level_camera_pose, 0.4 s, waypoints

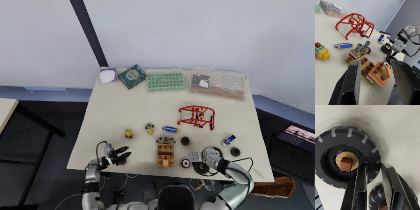R 255 990 173, 0 100 2, 1 -2 100, 16. L -152 846 195, 89 7 44, 42 -49 -77, 36. Camera 1021, 0 88 48, 100 0 0
R564748293500600502501498600016 L462711299589507544542451423036

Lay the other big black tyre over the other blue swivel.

R564748293500600502501498600030 L462712299589507544542451423036
